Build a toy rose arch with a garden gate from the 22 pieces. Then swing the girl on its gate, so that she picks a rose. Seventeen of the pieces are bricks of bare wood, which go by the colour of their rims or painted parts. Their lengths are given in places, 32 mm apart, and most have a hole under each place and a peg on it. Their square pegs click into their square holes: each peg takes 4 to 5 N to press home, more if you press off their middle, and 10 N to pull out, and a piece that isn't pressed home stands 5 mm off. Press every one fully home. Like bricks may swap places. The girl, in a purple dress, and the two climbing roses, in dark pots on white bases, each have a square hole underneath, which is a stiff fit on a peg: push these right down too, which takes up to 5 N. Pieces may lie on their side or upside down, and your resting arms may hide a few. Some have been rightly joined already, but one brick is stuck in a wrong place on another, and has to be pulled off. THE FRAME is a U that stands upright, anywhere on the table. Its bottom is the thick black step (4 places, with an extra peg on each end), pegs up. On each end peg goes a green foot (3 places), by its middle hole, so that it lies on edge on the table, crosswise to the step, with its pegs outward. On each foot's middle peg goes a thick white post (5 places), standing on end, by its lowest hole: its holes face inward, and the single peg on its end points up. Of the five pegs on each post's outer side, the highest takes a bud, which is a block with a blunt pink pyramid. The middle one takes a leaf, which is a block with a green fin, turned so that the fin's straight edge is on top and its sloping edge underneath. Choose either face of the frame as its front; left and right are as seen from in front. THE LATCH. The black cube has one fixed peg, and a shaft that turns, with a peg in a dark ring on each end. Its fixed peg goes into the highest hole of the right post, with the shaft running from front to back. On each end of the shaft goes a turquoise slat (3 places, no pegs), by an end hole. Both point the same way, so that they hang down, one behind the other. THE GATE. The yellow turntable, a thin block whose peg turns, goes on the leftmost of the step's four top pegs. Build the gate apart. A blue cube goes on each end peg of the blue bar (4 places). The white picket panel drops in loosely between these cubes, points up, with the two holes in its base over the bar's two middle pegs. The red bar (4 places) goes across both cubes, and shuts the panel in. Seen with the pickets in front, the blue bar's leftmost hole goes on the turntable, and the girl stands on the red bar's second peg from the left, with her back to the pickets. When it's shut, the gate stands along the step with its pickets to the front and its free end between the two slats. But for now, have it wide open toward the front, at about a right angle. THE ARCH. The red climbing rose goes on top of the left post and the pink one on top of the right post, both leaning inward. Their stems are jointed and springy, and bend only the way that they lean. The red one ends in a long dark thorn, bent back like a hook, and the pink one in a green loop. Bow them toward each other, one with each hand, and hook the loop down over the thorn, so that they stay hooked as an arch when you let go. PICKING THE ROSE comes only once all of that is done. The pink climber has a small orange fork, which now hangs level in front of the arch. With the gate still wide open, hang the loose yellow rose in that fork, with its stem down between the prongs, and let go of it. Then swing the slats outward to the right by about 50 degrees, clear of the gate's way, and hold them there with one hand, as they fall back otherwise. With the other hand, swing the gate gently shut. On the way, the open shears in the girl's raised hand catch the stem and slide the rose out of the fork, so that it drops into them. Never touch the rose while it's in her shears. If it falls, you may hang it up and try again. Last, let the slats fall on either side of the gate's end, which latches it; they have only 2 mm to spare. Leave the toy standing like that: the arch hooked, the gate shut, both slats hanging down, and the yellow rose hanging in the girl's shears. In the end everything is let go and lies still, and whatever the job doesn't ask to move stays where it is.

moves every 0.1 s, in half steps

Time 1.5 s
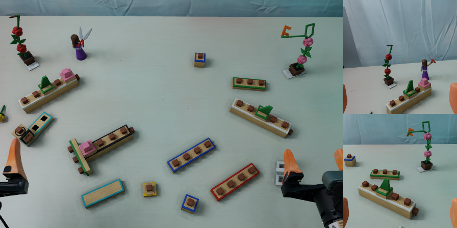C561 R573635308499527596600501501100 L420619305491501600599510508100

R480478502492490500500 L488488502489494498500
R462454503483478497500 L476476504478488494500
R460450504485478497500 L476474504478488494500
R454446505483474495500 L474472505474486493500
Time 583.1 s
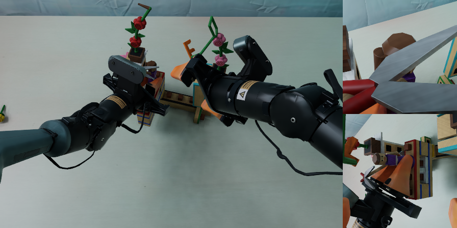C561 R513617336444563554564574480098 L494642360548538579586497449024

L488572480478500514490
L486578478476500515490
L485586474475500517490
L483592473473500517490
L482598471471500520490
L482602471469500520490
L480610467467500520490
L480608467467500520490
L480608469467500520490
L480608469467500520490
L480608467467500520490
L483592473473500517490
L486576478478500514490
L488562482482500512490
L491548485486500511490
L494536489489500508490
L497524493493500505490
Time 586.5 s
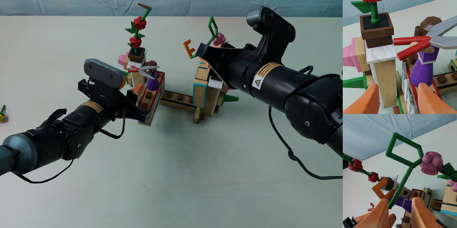C561 R520603344452548573579560512024 L480638353539546579590501456039

R523468514534496485485 L417478514479488518481
R523466512537494483485 L423460511479494518481
R518470509532496486493 L440458505482500514491
R516472507532496486491 L463442499491512516486
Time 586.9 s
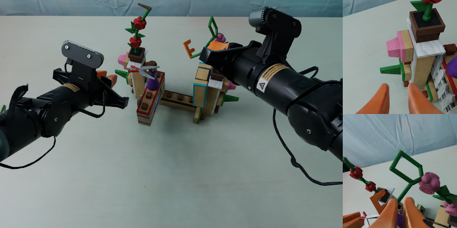C561 R522600346453540579583550524004 L468634355531559575591504459016

R516474507534494485492 L480426494497526519486
R515476503530494488500 L492428491500526512495
R513480502534494485500 L509422492509528515496
R513482502539492482500 L517418495516530517500
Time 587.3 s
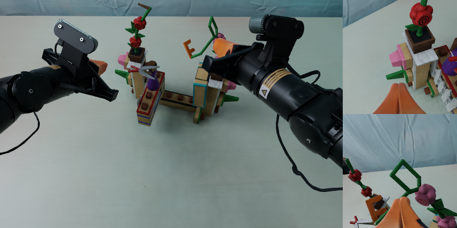C561 R523600347453532582586538534000 L468623355537561571584511447000

R512488500543492480500 L532414506524530520500
R514492497545492479500 L539414515531530523500
R512488498532496488500 L531438512523520516500
R516492497531498490500 L536454528518516509500
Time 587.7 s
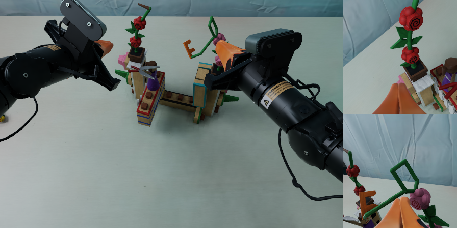C561 R524601347451520585587521545000 L473611358541554574574527439000

R518498497532498486500 L541466545513514504500
R518502499530498486500 L539474545511514502500
R526510507530502486500 L531484545506510501500
R532518516530504486500 L522490543504506499500
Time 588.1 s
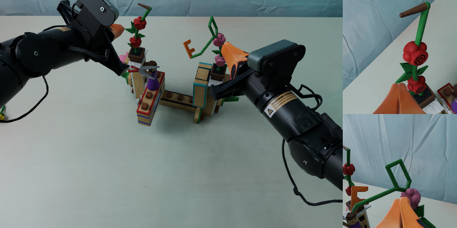C561 R528603347452510587588507547000 L479607365545550574570532436000

R530520517524504487500 L515494536
R523510522515502491500 L511498526
R515500526509500496500 L508498521
R511498526 L505496517
